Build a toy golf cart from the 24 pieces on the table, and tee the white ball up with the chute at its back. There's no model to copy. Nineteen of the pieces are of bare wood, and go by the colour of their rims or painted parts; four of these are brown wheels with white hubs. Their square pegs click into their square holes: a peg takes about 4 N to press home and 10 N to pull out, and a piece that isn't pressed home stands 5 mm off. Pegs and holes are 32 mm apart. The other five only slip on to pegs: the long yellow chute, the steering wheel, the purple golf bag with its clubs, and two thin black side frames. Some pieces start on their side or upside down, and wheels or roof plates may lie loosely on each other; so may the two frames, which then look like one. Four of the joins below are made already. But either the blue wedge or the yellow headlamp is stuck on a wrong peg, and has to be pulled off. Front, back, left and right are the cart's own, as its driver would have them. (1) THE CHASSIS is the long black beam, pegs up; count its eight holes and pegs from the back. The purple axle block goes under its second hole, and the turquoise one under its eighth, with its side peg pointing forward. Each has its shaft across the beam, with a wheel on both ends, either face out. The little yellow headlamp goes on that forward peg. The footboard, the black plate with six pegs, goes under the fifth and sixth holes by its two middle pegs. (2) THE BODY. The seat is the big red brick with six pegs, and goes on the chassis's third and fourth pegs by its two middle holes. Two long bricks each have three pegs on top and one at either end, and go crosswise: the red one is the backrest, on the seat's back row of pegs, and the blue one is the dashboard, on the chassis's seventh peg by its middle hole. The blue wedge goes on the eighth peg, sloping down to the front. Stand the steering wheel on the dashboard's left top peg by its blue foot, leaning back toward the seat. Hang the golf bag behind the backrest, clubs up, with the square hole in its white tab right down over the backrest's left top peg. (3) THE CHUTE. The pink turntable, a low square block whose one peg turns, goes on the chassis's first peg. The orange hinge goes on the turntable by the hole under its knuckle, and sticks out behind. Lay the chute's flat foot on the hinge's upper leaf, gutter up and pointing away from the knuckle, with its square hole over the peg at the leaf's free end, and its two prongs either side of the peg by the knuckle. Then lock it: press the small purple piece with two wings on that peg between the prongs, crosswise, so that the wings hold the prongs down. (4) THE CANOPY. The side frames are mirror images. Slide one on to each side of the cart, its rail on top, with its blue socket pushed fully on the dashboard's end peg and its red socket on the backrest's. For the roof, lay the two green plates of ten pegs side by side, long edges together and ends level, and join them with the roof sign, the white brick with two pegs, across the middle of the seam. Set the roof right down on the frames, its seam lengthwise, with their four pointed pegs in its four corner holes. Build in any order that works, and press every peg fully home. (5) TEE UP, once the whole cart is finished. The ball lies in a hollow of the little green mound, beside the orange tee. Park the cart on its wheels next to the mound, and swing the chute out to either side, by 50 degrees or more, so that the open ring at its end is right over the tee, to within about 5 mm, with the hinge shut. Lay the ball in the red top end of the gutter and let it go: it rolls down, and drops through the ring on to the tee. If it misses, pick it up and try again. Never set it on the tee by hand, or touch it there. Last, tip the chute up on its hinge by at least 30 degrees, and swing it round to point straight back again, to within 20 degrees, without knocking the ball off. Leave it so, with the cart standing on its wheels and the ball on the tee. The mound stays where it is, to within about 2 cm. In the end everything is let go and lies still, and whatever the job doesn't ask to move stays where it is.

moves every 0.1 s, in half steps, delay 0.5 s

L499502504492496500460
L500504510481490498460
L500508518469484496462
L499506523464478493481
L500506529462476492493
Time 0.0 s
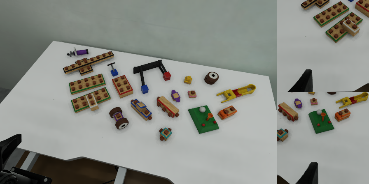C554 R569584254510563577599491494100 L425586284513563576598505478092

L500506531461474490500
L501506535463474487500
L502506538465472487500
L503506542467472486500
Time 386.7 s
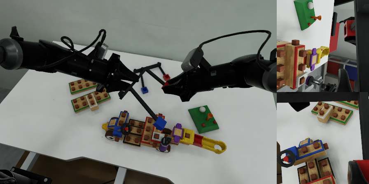C554 R521603328423559524544522587026 L499594323590544500544410501038

L503492505
L503492505
L503492505
L501492504
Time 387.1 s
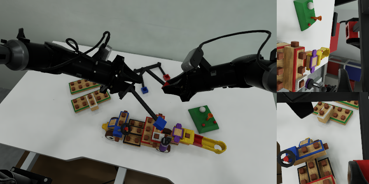C554 R521603328423559524544522587026 L501595323590544501544410501038

L500496502
hold
hold
L500498500500502500462
L500498500500502500462
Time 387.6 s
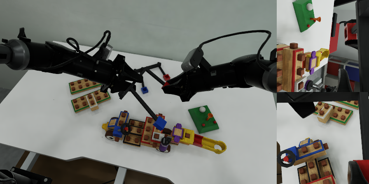C554 R521603328423559524544522587026 L501594324590544501544410501038

L500500500500500500478
L500500498500500500480
L500500498500500500480
L500500500500500500480
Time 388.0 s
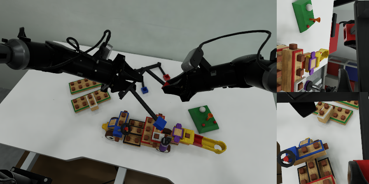C554 R521603328423559524544522587026 L501594324590544501544410500022

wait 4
R500500500500500500514
R500500500500500500511
R498500500500500500508
hold
hold
hold
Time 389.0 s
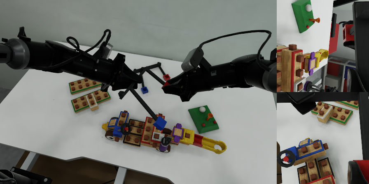C554 R521603328423559524544522587027 L501594324590544501544410500021

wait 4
R525482493 L470500502
R548466486 L442500506
R544470485 L447500503
R556480482 L463490491505508503490
R567486478 L478480482511514504490
R583484477 L481474477515518503490
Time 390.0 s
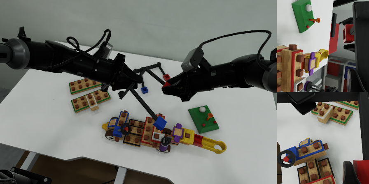C554 R523602328423558525544521587036 L499594325590544501544410501021

R561490481 L486478482511514502490
R546496476487508497500 L494482479517520505490
R537500472475520499500 L500484471526526507490
R540502467465528501500 L503484465532532508490
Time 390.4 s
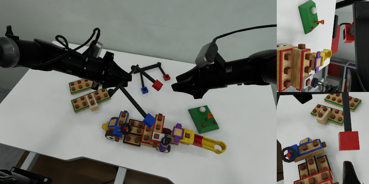C554 R531597326422557526545521587036 L494594325589545500545411498021

R544506466464532501500 L504486460535536509490
R544508466464534501500 L506490458535536509490
R542510467462534502500 L506494458537536509490
R544510466462534502500 L506496458537536509490
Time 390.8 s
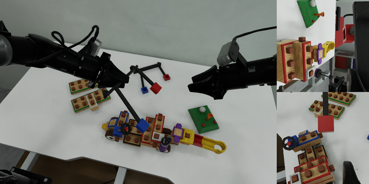C554 R540595323424559527549525584036 L492591322588547496546412486021

R544512466461534500500 L504498460537536509490
R544514466464534501500 L505500462535536509490
R544514466464534501500 L505502464537536509490
R544516465462534502500 L503504467537534509490
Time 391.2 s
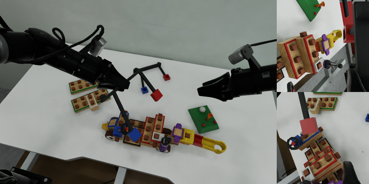C554 R546595319428563529563542566036 L493590316584553489546420462021

R542518465462534502500 L504506469537534509490
R542522465462534502500 L504508471537532509490
R544524465462534502500 L504510471537532509490
R544540465464534501500 L504510471538532508490
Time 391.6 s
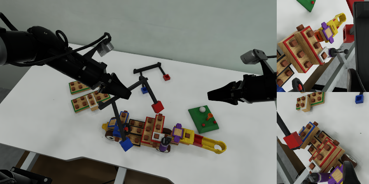C554 R553596314433568530573554542036 L494591309578560482539431439021

R542554465464532501500 L502514469538532508490
R530544476475522499500 L502518469537532511490
R520530488485512497500 L501522467535532511490
R511518496493504497500 L502526469537532511490
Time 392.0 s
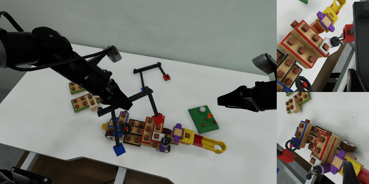C554 R559598310437572529578561515036 L495592304571567479528445421021

R509514496 L500528469537532509490
R509514496 L500534471537532509490
R509514496 L502536471537532509490
R508512498 L503544473535530509490
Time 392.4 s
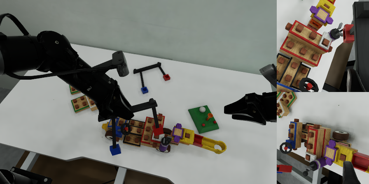C554 R563603305440575527577563495036 L496594298564574479513463408021

R504508499 L501548477532526508490
R502504500 L501542484527520505490
L500538500519514504490
L502534510513508503490
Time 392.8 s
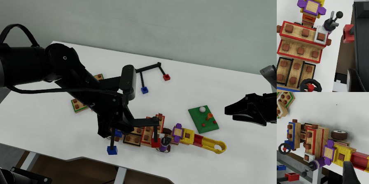C554 R564604305440576526578563494036 L497600291555582482493483402021

L501530516509504502490
L501528514507502503490
L500524512
L502522510502500502490
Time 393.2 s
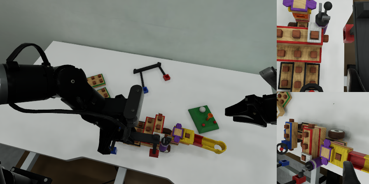C554 R565604305441577525578562494036 L498606288551585486482495402021

L502522510
L500522512502500502490
L500516510
L499510506
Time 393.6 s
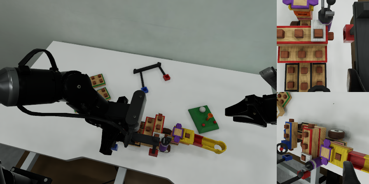C554 R565604305441577525578562494036 L498610290550586488479499402021

L499506504
L499506504
L499506504
L497506505
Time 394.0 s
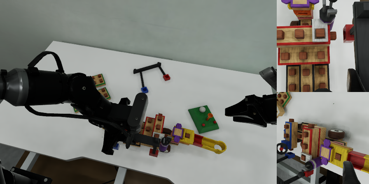C554 R565604305441577525578562494036 L499612290549586488476500403021

L498504502
L498504502
hold
hold
hold
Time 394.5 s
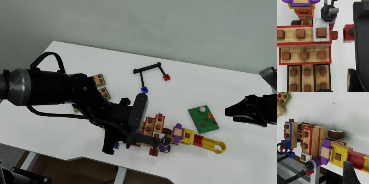C554 R565604305441577525578562494036 L499613291549586488477500403021

hold
L501500504
L504500507
L504500507
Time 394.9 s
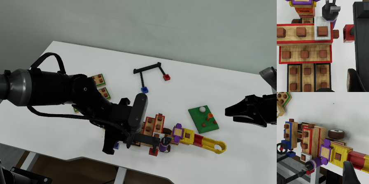C554 R565604305441577525578562494036 L498613291549587488478500402021

L506498507
L506494507
L505492505
L507492503
L507494503
L507494503
L504494501
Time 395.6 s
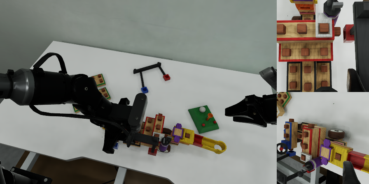C554 R565604305441577525578562494036 L498614292548587488478499402021

hold
hold
hold
hold
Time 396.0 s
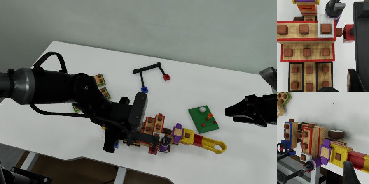C554 R565604305441577525578562494036 L499614292549587489478500402021

L500500502
L501500506
L502500508
L500502510
L499502506
L499502504
hold
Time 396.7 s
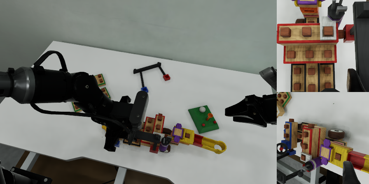C554 R565604305441577525578562494036 L499613293549586489478500402021

hold
hold
L502500510
L504498518502498500490
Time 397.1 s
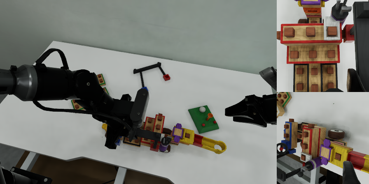C554 R565604305441577525578562494036 L499613294549586489478500402021

L504496520
L504496518504496499490
L504494518506492499490
L503494514506498499490
L503496514506504499490
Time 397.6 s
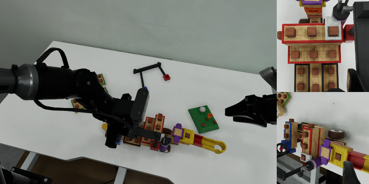C554 R565604305441577525578562494036 L500613296549586489479500402021

L502498508504504499490
L498500502
L498502498500500500490
L497502496
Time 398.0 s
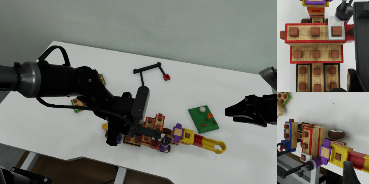C554 R565604305441577525578562494036 L500613296549586489479499402021

L497502496
hold
hold
hold
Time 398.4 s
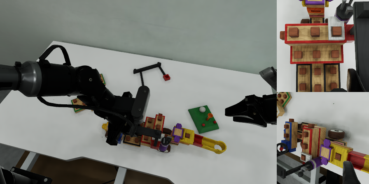C554 R565605305441577525578562494036 L500613296549586488478499402021

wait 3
L498502500500498502514
L498502500500500502511
L498502500500500502508
hold
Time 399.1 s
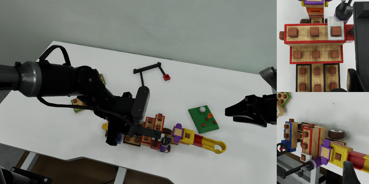C554 R565605305441577525578562494036 L500613296549586488478499402021

hold
hold
hold
hold
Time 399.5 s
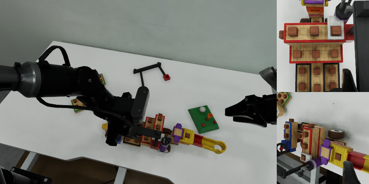C554 R565605305441577525578562494036 L500614296549586488478499402031

hold
hold
R481506518503496493505 L487472505
R461514539505492487505 L473446508
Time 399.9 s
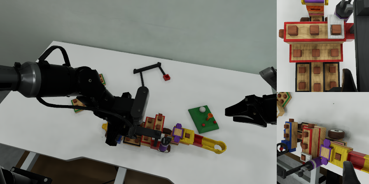C554 R565605305441577525578562494036 L499614296548587488478499402031

R446520554507490482500 L467428511501494494500
R441520563508490480500 L470424512500488490500
R444518565508490480500 L474428511500484490500
R444520565510490480500 L474444513496478491500
R442520565510490480500 L473458516492474491500
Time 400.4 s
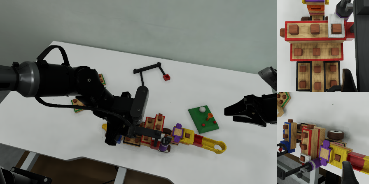C554 R562606307442578525580560496040 L498611297548587489478500402031

R442520565510492480500 L473468518491472494500
R442520565511492482500 L473476516489472494500
R442520565511492482500 L474480513485470495500
R444520565511490482500 L474484513485472495500
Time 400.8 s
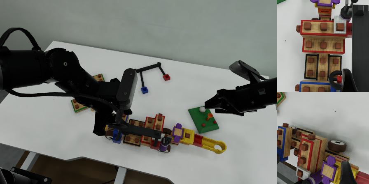C554 R551611317451584524587550505040 L493598300555584496489502401031

R442522565511490482500 L474486511483472495500
R442522565510490480500 L474488511482472493500
R441522563511490482500 L476488511482472493500
R439522563511490482500 L476490511482470493500
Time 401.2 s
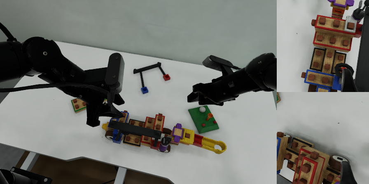C554 R543615325457587524590542511040 L489594304557582501504499400031

R439524563512490481500 L476490511480470494500
R441524563512490481500 L476492511480472494500
R441526561511492483500 L478492511480472494500
R441528561511492483500 L478492513482472493500
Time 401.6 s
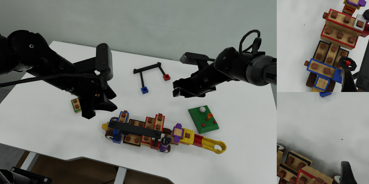C554 R532622336466591524593530520040 L484592308558581505522490403031

R443528559511492483500 L478492513482472491500
R444532554509490484500 L478492513482472491500
R443538550509490484500 L478492513480472492500
R446538548507490484500 L480492512480472492500
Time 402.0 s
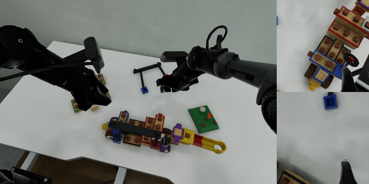C554 R523628345475593526595518527040 L479592311558581508538482409031

R453548540507492486500 L480494512482472491500
R460556535506494489500 L480492514482472491500
R465558530506496491500 L480492514482474491500
R475534519503498495500 L477494517480470490500
